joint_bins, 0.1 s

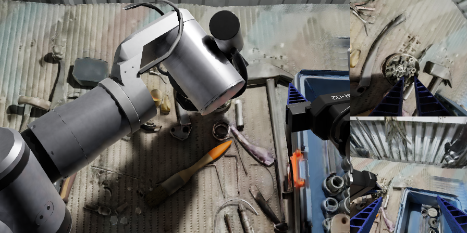R joints -11 -7 -7 -139 -15 88 -93, 437 -217 192, 81 13 -57, 16 -99 -1, 103. L joints -74 11 -56 -51 52 66 0, 496 -75 45, 32 -18 -93, 52 -79 33, 21. Camera 140 9 831, 36 -1 -93, -2 -100 0

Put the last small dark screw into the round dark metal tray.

128 128 128 128 128 128 128 255 128 137 130 109 128 139 120 147
